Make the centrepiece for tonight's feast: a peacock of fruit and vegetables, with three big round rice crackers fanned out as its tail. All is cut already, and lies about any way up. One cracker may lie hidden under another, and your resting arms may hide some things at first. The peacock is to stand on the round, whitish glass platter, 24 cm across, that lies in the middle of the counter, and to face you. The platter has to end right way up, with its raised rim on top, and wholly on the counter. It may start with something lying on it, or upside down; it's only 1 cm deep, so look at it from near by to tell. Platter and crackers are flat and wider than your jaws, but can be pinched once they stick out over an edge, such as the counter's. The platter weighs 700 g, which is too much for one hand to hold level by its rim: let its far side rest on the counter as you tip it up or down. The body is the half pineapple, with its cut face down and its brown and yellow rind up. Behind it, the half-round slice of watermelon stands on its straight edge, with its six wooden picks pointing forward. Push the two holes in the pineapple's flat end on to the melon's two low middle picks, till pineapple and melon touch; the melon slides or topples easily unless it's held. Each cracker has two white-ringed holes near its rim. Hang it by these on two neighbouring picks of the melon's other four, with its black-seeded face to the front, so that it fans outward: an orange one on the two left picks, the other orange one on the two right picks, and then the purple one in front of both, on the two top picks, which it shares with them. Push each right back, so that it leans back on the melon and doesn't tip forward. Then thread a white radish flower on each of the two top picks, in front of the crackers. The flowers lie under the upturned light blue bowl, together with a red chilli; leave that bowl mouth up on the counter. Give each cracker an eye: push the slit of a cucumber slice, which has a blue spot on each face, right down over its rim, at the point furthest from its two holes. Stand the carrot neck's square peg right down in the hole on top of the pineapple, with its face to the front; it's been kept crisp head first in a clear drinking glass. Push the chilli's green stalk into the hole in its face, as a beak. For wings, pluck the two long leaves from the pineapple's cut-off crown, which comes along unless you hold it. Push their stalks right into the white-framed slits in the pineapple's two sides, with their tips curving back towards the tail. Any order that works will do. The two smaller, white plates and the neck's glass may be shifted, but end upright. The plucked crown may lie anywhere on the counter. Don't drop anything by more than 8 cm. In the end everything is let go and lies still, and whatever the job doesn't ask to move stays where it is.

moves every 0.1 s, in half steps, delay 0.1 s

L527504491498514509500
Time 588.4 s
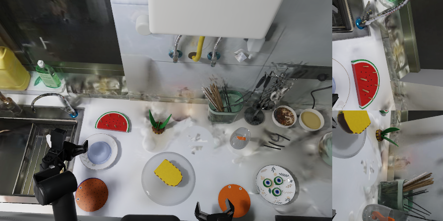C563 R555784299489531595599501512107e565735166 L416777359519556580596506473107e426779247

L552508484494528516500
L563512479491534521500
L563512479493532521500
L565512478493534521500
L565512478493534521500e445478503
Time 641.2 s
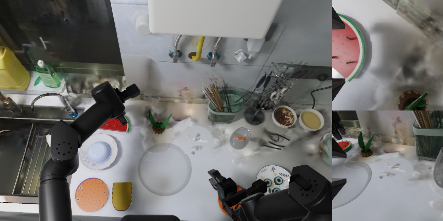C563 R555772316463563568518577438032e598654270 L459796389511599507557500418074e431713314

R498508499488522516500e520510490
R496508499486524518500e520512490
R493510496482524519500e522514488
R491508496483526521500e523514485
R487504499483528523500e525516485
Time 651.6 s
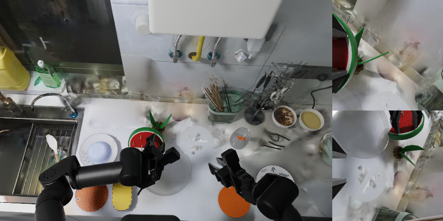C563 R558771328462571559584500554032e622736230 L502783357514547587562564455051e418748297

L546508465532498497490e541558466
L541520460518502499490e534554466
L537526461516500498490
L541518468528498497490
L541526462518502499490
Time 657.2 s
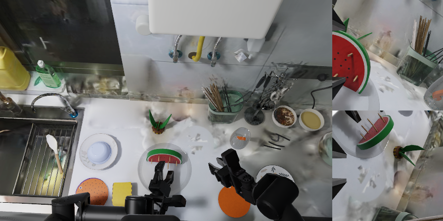C563 R558771328462571559584500554032e622736230 L512792332530519593547582468072e417766276

L450470499492528523506
L449474497492526523509
L449476497494526522506
L449482497492528523509
L450484499492528523506
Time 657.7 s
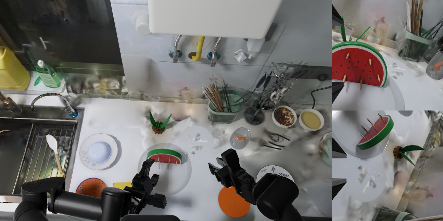C563 R558771328462571559584500554032e622736230 L499788330547537580519584450084e398746284

L448486500494526522509
L448490498494526522507
L449494495492526523509
L449494497492526525506
L454494498494526524509e457446458
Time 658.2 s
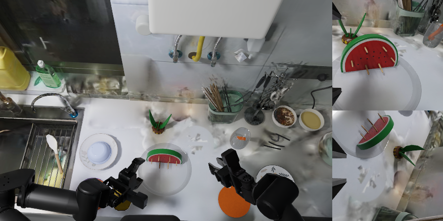C563 R558771328462571559584500554032e622736230 L487787328556555561487579440097e383723283

L458496497494526522507e464460458
L464500495492524523506
L466498499494522524500
L475496499496524524500
L479498498494524524500
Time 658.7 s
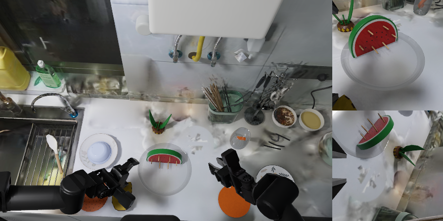C563 R558771328462571559584500554032e622736230 L479787324555572542455568441106e376712276

L482498496495524526500
L488498495497526526500
L490498492496526524500
L490502492496526524500
L487504491497526526500
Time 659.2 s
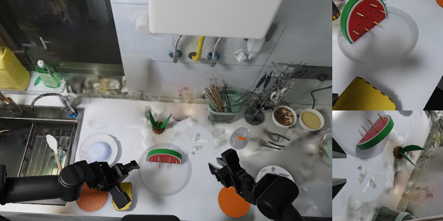C563 R558771328462571559584500554032e622736230 L476787320544586524428550452106e377707279

L486506487495526526500e515492523
L484510486495526526500e516494522
L486512487496524524500
L483514484496526524500
L481516482495526526500
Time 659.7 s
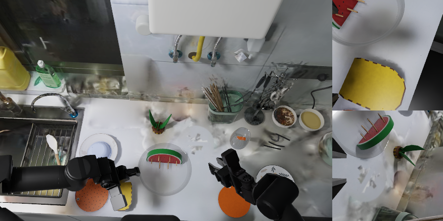C563 R558771328462571559584500554032e622736230 L472790315527596510409528469106e382703285

L479516485496524524500
L484514486497520519500
L485512490496514516500
L493506496498508509500
L493506498500506508500
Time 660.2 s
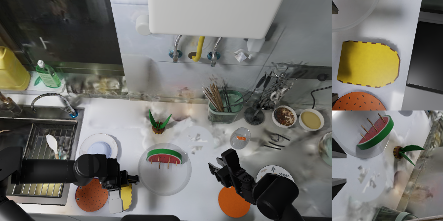C563 R558771328462571559584500554032e622736230 L468794311510599503402511485106e387701292

L492508494500508508500
L492508494498510509500
L491506496498510509500
L491506498498508509500
L491506496498508509500
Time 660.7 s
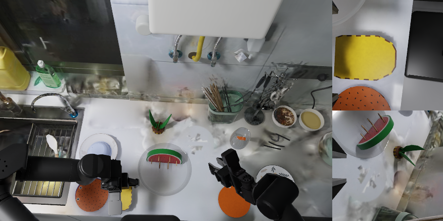C563 R558771328462571559584500554032e622736230 L466795309503600500400503493106e390700294

L495504497499504504500
hold
hold
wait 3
L499524504
L497544505502498501500
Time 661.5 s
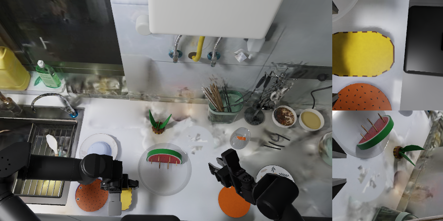C563 R558771328462571559584500554032e622736230 L465797308500600500400500496106e392700296

L497538497
L498530494
L500530500
L499528498
L499516498
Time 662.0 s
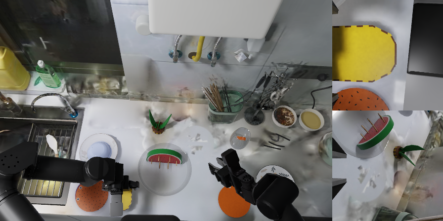C563 R558771328462571559584500554032e622736230 L465805309500600501400500495106e394704298

L499514498
L500514500
L499514498
L499514498
L499514498
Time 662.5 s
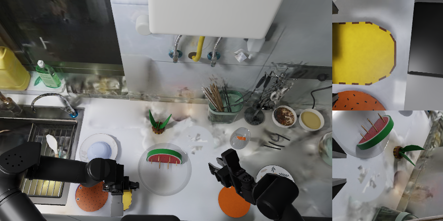C563 R558771328462571559584500554032e622736230 L465808309500600501400500495106e395706299

L499514498
L499512498e499514498
L499506498498498501460e497512497
L502502499499498498460
L502500501499500498460
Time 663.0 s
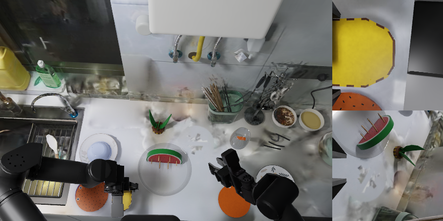C563 R558771328462571559584500554032e622736230 L465811309499600501400500494090e395708299

L500500500500500500460
L499500498500500500460
L501500498500500500460
hold
hold
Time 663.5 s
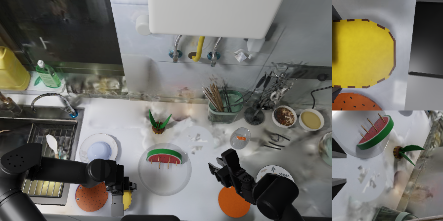C563 R558771328462571559584500554032e622736230 L465811309500600501400500494082e394707298

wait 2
R487500497494500510513 L504470499499500496490
R476498494489502520513 L507440502500500494490
R474498497487502522509 L509426512504498491490
R468498496486502526516 L521440517504498478490
R461498492484504531514 L530454521508496467490
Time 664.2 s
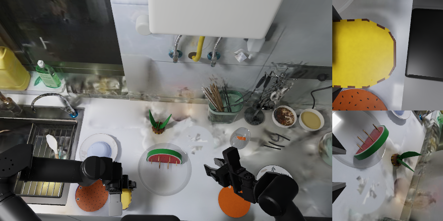C563 R553771327453570554584516553046e621738231 L467801309506600501400506494082e390704294

R459500493482504534523 L529464523507494465490
R459500493482502534516 L531468523507496463490
R459500493480502534523 L530470525508496462490e466518459
R459498493480504534516 L528472526507494465490e471522462
R461498492482504532523 L529472521505494464490
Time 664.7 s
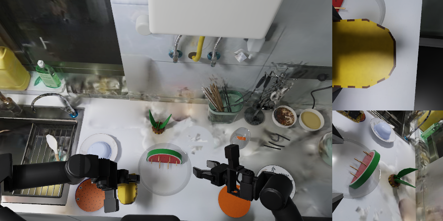C563 R542770324433560545574549545078e618743233 L475792314539592507408539492082e381705285

R458500491482502532516 L529472523507496463490
R458500491482502534516 L527474524507494465490
R458500491480502534509 L529474523507494465490
R458500491480504532505 L529472521507496465490
R458500491480504532500 L527474522505496465490
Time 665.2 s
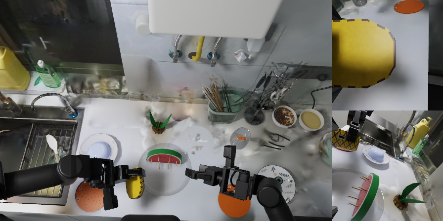C563 R531769322418544538556576533102e614750232 L484784319567573514427568492082e378709279

R458500491480502534500 L527474522505494464490
R458502491480502534500 L527474522507494463490
R458502489480502534500 L527474522507496465490
R458500489480502534500 L527474522505496465490
R458502489480502532500 L529474521505496465490
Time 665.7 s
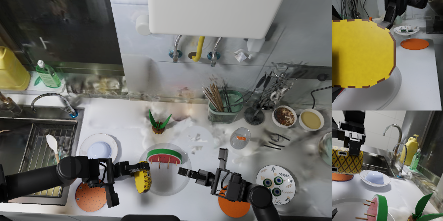C563 R520767320409522534529594517103e607757231 L492777324587545520455589494082e377713278

R456502489480502532500 L529476521507496465490e511530509
R473502493489502520500 L516488514503496481490e507524504
R478502494490502517500 L514490513502496483490
R476500494487502520500 L519480516504498476490
R473502491487500520500 L518484514504498478490
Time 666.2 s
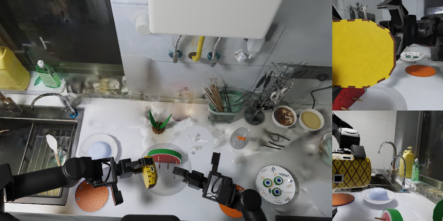C563 R512767318406505534507600504103e600763229 L498771327595522524479598497082e380718280

R484502494493500512500 L510492508503498489490
R495504497 L508492506502498491490
L509488510503498487490
L509490510503500487490
L508492508501500489490
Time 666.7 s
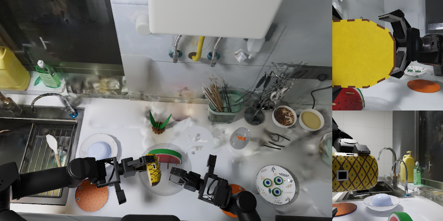C563 R510767317406500534500600500103e598765228 L501769329596509526491600499082e382720283

L508490508502498491490
L508490508502498491490
L508490508501498489490
L504494507500498494490
L501498504
